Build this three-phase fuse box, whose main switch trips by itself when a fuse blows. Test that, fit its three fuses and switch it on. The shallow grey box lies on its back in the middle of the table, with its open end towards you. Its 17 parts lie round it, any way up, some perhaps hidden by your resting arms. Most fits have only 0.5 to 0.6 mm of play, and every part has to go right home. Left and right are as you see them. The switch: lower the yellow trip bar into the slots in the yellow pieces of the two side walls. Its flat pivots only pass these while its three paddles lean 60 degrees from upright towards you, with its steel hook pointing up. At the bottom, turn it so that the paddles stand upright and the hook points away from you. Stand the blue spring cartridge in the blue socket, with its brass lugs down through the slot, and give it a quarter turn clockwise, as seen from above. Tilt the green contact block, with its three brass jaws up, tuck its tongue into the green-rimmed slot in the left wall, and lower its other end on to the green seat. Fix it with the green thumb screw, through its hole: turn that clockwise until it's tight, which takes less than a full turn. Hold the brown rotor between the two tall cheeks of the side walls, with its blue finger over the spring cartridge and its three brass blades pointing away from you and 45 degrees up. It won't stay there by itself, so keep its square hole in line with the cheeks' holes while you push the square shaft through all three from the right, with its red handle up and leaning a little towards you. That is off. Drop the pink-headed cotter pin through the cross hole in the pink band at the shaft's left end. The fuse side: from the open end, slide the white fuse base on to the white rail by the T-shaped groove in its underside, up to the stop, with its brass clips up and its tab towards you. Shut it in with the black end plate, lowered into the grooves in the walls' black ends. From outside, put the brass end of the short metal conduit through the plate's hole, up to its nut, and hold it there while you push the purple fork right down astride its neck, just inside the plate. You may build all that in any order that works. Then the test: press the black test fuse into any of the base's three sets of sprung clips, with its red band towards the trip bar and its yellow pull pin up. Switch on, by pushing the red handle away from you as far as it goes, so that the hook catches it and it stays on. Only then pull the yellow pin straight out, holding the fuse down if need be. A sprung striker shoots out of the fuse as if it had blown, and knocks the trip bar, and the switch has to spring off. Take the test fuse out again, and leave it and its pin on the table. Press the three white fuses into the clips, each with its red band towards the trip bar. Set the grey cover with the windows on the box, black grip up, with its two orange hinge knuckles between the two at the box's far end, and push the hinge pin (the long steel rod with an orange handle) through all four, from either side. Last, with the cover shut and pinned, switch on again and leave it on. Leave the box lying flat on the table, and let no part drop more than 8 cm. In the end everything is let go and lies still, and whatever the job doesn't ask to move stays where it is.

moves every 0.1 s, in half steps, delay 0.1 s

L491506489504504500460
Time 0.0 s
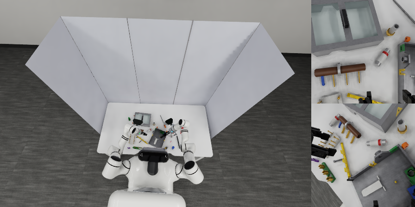C560 R525853356454588492570542558062e564776311 L473850360521596517595484472061e429785301

L485512477508508500460
L467522452514516501470
L456528437522522503489e424508394
L445540421524522503500e416496369
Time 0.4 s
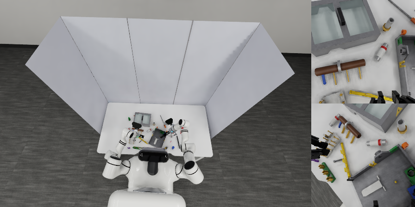C560 R525853356454588492570542558062e564776311 L469853353523594524591487461020e423787290

L441546419524524505500
L450552435518518505500
L465552450514512503500
L476538469510508501500
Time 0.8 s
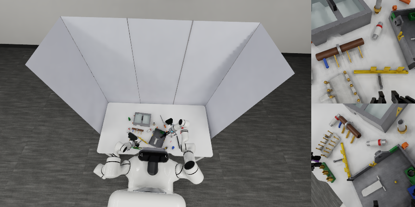C560 R525853356454588492570542558062e564776311 L460862339526590535584497445019e411785266

L483528477506504502500
L493512490
L498506492
hold
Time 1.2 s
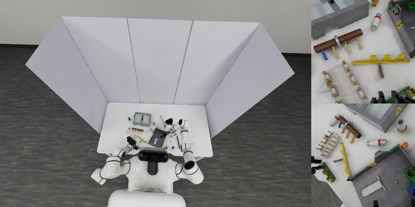C560 R525853356454588492570542558062e564776311 L457867335526589538582500443019e410783259

hold
hold
L507502510
L515504519
L528504538
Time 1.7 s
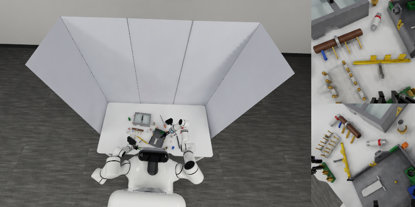C560 R525853356454588492570542558062e564776311 L458867336526589538582501443019e410784260

L533508548498500500500
L529518542
L522530531
L513530519
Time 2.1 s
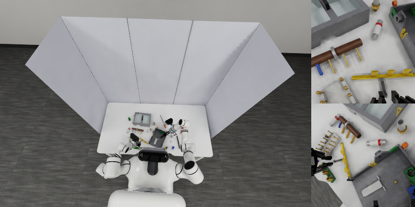C560 R525853356454588492570542558062e564776311 L463871344526589537582500442019e415787268

L511520517
L507514512
L505512510e493498516
L502506506502500500481e491496513
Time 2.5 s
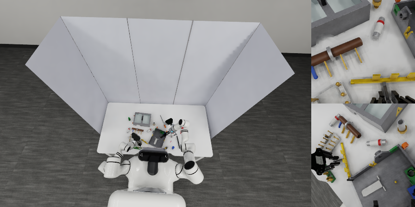C560 R525853356454588492570542558062e564776311 L465875346526589537582500443019e417788271

L500500502502502500481
L500500500500500500492
L500500500500500500495
L502500500500500500495
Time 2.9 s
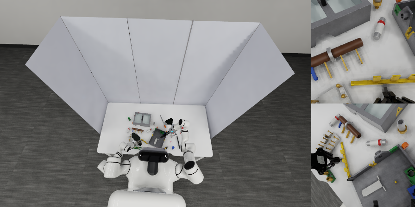C560 R525853356454588492570542558062e564776311 L465876347526589538582500442006e415788273

L502500500500500500495
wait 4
R510498507502498498500 L500482500
R521496517504496496500 L500466500
R542492534510494491500 L500444504
R555490543511492489500 L496432504
R557490543511494489500 L506440508504514506495
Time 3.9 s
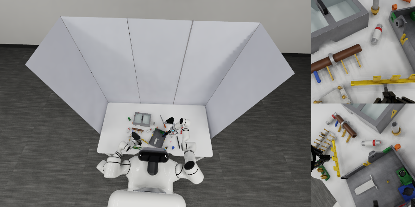C560 R530853360458590494569537562062e566773313 L466868347526589537582500442006e414787273

R553490541510494491500 L514452507509526513495
R538494528508496494500 L533464508515548523495
R525492523506498494500 L543474511520564531495
R513498509 L549482517520572535495
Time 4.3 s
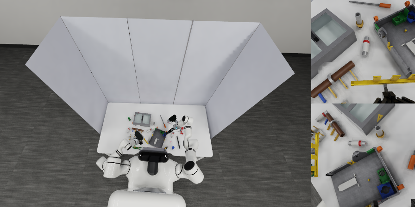C560 R539851367463593498568529567062e568769316 L470859347524590537563515423006e412785280

R506498506 L553484519522576537495
L553486519522576537495
L551486519520576537495
L551486519520576539495
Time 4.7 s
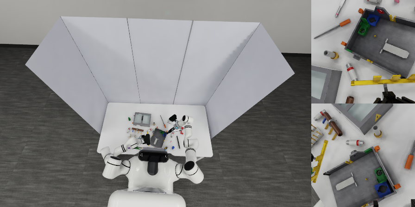C560 R540851368464593498568528567062e569768317 L481856350521590538506538408006e415782297

L553486517518576539495
L557488515516578537495
L557488517518578537495
L557492515516576537495
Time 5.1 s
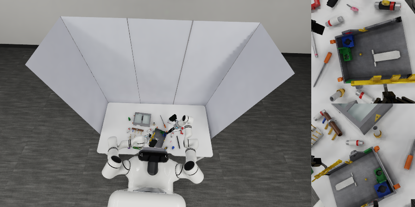C560 R540851368464593498568528567062e569768317 L492854353517590539444542429006e425775314

L557494515514576537495
Re510498499 L557502515514576537495
Re510498499 L557508513514576537495
L557516511512574535495
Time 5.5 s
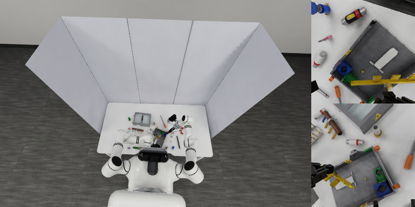C560 R540851368465593498568527568062e569768317 L502854356514591540405524478006e440767325

L555520513512570533495
R498502496 L545520509510558527495
L538516506507548524495
L526512504503532516495
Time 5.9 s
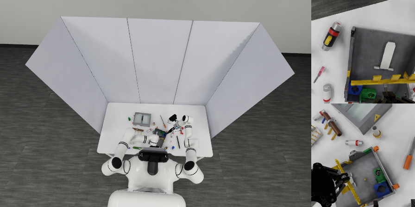C560 R540851368464593498568527568062e570768317 L512859359512590541404500527006e454762327

L520508503503520510495
L510504501502510506495
L506500498
hold
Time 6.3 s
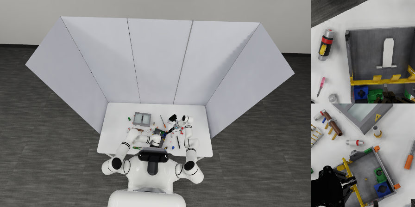C560 R540851368464593498568528568062e570768317 L515860359511590542408493539006e459761326

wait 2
L502502502498500498495
L502504502496500498495
L500510502
L500516500
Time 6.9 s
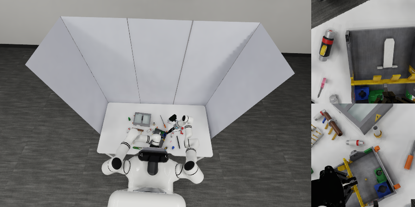C560 R540851368464593498568528568062e570768317 L515861359511591540409494540006e459761326

L502518498
L502514498
L504508498
L504506498
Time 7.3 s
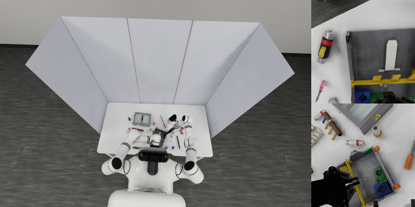C560 R540851368464593498568528568062e570768317 L516863359511591540408494539006e460762325

L502506500e494514494
L502508500498500498495e490514495
L500510498498498494495
L498510500498500492495
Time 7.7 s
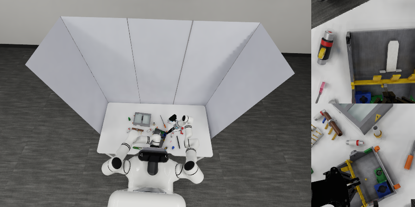C560 R540851368464593498568528568062e570768317 L516865359512591539408495540006e459764324

L498510500498500494495
L498510500498500494495
L500508500
L500506500
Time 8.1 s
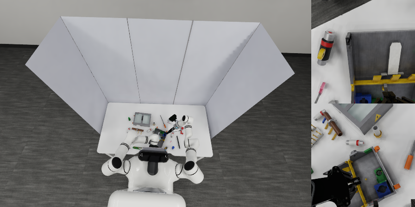C560 R540851368464593498568528568062e570768317 L515867359516591538408499539006e456765324

L500508500
L498508500
L500504500
hold
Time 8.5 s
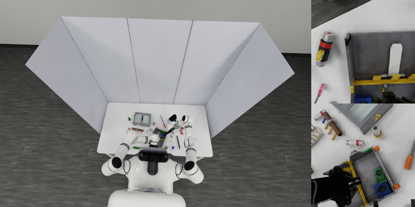C560 R540851368464593498568528568062e570768317 L515868359516591538408500539006e456766324

hold
hold
L504506506496500492508
L507510512493500486500
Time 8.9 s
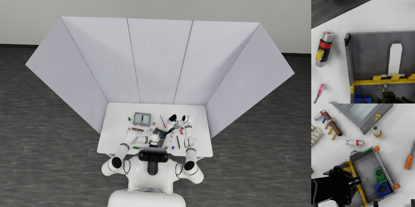C560 R540851368464593498568528568062e570768317 L515868360517591537408500540006e456766323

L509518515495498488500
L509526515496498494508
L507528510
L504526506
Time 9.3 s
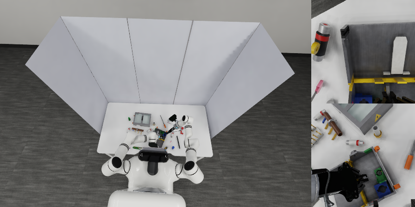C560 R540851368464593498568528568062e570768317 L517872363522591535409507541007e455767323

L504516500
L504504498
hold
hold
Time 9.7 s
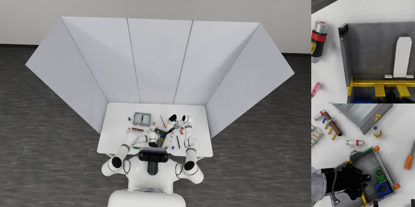C560 R540851368464593498568528568062e570768317 L517875364522591535409507540006e458769321

hold
L502500498500500500514
L502500500500500500508
hold
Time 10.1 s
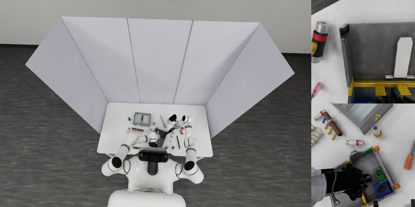C560 R540851368464593498568528568062e570768317 L518875364522591534409507540013e458769321

hold
hold
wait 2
R496500502496512498500 L500486496
R490498503492522496500 L500474492
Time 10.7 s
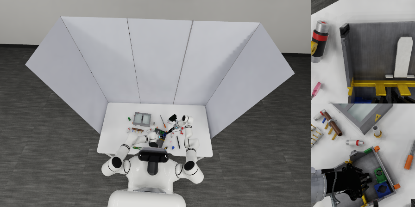C560 R540851368464593498570528566062e569768317 L518874363522591534408508540015e457768321

R476498503487538491460 L497452488
R464496504481554487460 L497438484
R458498495481560487469 L491440489
R459498490481564485488 L484448493
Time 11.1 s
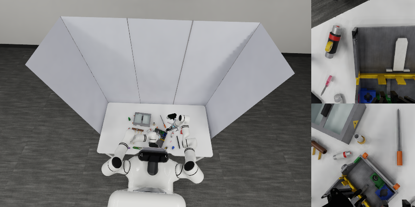C560 R536850369471596499590528533026e565769317 L518864360523591534409508540015e452764326

R468506470485550491500 L464470502498500500500
R477510455490538495500 L448488509496500500500
R493524420490530499500 L418498507494496500500
R500528402492520504500e525568414 L408500498492498500500e410496497
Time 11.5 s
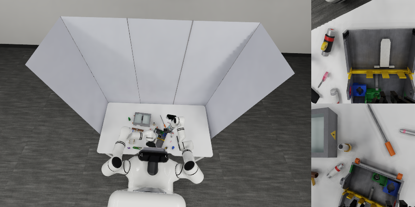C560 R532851363477597500597523494019e560775311 L510858360523592532409509540015e443760329

R505534391492512506500e537562408 L410500495492498502500e417498493
R514532395496508508500 L426496494492496500500
R507532417496512502500 L450496495494498498500
R500534436494514496500 L466496498
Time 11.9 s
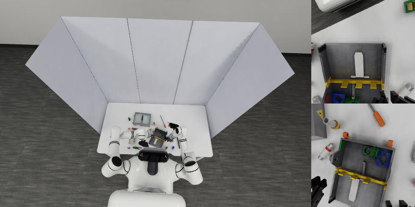C560 R534857343474597500596525485019e564787294 L494858360522593528408510539015e428759329

R486528471495514488500e499508480 L486498495
R482528497497518482500e497496510 L494502496
R480524529501520476500
R475524544500522470500
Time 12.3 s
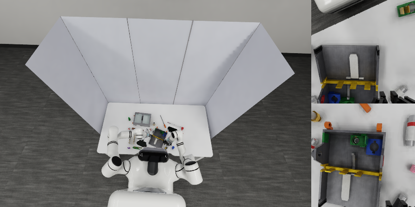C560 R532864338485599499594514471019e563788291 L491857359523593527408511538015e425758328

R468522540501512478500
R478522533503508484500
R489530517501504490500 Le500510494
R492534506 Le500512494
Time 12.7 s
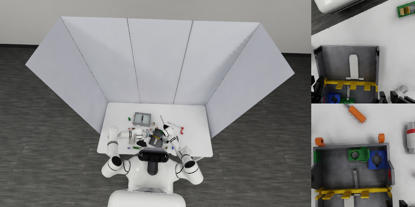C560 R528869345500600500592500460019e557783301 L491858359523593527408511538015e425758328

R498528500
R496520500e513490515
R496510500500500500482e513492513
R504500506500500500482
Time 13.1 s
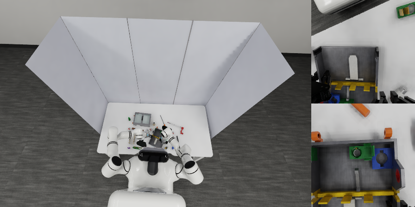C560 R526875345500600500592500460014e557782303 L491858359523594527408511538015e424759327

R502498504500500500492
hold
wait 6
R500496502
R500492502
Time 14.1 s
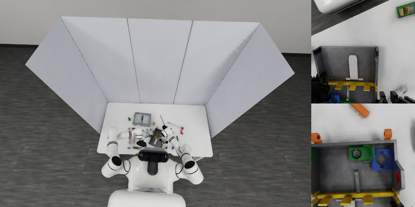C560 R527875345500600500592499460005e558781304 L491858359523593527408511538015e424759327

R500490502
R496492502e521490513
R494496502502490502496e523486519
R496496506500480502496
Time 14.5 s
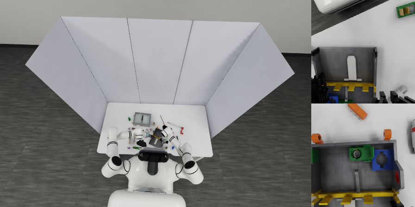C560 R528874345502600500592499461005e560780306 L491858359523593527408511538015e424759327

R492496506500474504496
R488498505500472504496
R488498503500476504496
R490498501498480502496e509482519
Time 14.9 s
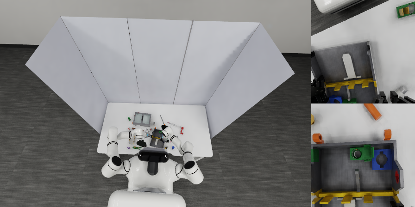C560 R529873347501600501598499479005e562778308 L491858359523593527408511538015e424759327

R490502499498488502496e507482520
R490504501
R490504501
R490502499
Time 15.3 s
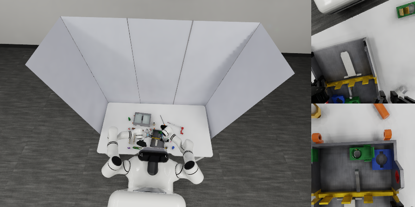C560 R529874347501600500599499485005e563776310 L491858359523593527408511538015e424759327

R490502497
R490502497
R490502497
R490500497
R492500496
R494500496
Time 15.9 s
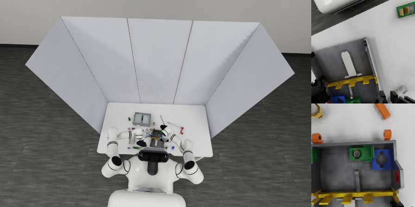C560 R528874347501600500599499485005e563776310 L491858359523593527408511538015e424759327

R496500496
R498500496
hold
hold
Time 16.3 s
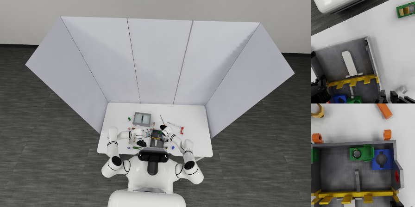C560 R528874347500600500599500486005e563776310 L491858359523593527408511538015e424759327

hold
R500500500500500500514
R500500500500500500514
R502502500500500500511
R510502503
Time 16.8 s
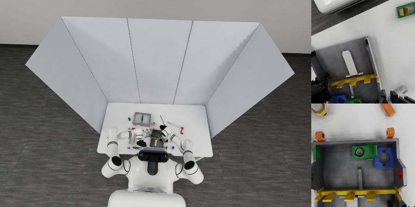C560 R526874346499600500599501486016e563776310 L491858359523593527408511538015e424759327

R508502504
R508500502
R504500502
R504482502
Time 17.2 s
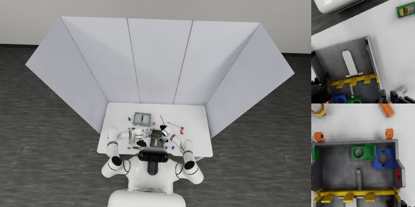C560 R527874347500600500599500486017e563776310 L491858359523593527408511538015e424759327

R502464502
R500460502
R502466500
R502480500
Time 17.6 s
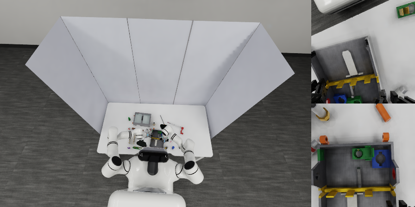C560 R527868347500600500599500486017e565775311 L491858359523593527408511538015e424759327

R500494500e509490510
R500498500e504490508
R500496504
hold
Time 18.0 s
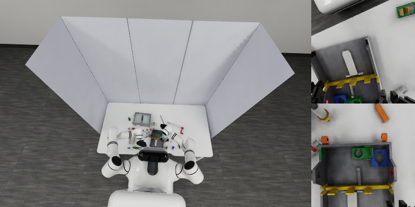C560 R527866347500600500599500486017e566774312 L491858359523593527408511538015e424759327

hold
hold
hold
R500486500 L488498493500498502500
R500472500 L475498483500494504500
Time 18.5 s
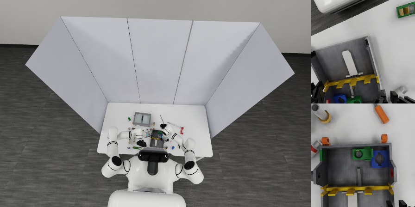C560 R527865347500600500599500486017e567774312 L490857359523594527408511538015e423759327

R512458497496496508500 L450500471500490506510
R526452492493492514500 L429502458500488506510
R546464491491494519500 L411502447500484508506
R545474487491492521500 L402502442503482510500
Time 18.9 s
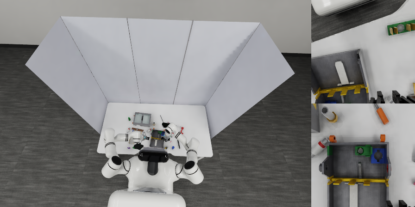C560 R530857345492600496599508491017e574772312 L480857352517594529405508530023e416760323

R539484490493496514500 L404502442503484510500
R526488492497498510500 L406502444502484508500e438520436
R512494497498498506500 L423500453502486506500e446520437
R506498500 L435502460500488506500
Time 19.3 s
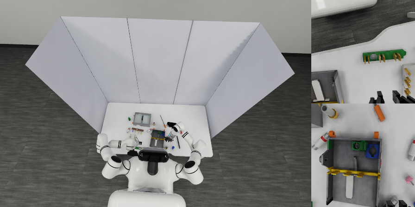C560 R536853344482598492598517495017e583771309 L462857340508594533402502519024e405763313

L456500475502492504500
L469502482500494504500
L485500491e489510477
L494500496e493508480
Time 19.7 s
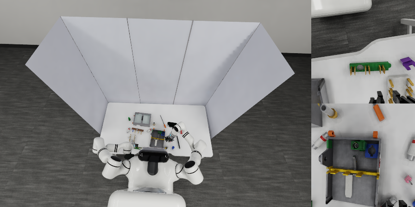C560 R536853343482598491598518495017e584771309 L453857335504594534401499514024e400764307

hold
hold
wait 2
L500510492
L499520484
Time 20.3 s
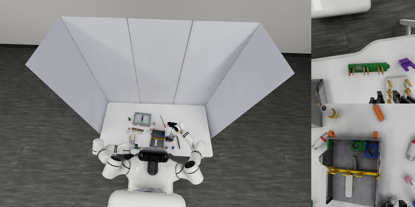C560 R536853343482598492598518495017e584771309 L453857335504594534401499513024e399766304

L496540472500500498500
L494552468e496536440
L495554480e503536448
L500550498
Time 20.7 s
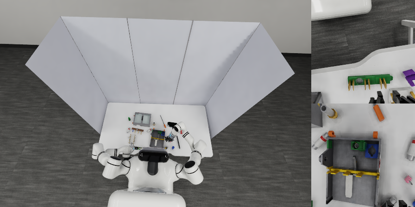C560 R536853344482598492598518495017e584771309 L452865330505594534401500514024e399770298

L503536510
L500526508
L500520504e507516480
L500516504e507516476
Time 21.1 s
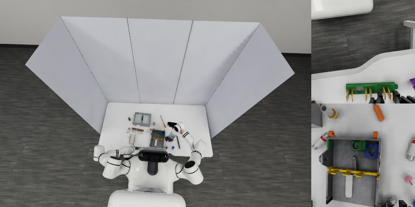C560 R536853344482598492598518495017e584771309 L453872332505594534401500514024e401774295

L500508500500498500476
L500502500500498500476
L498502500500500500488
L498502500500500500490
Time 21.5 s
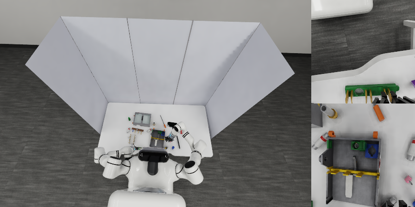C560 R536853344482598492598518495017e584771309 L453873332505594534401500514011e402776292

L498502500500500500490
L498502498500500500490
hold
hold
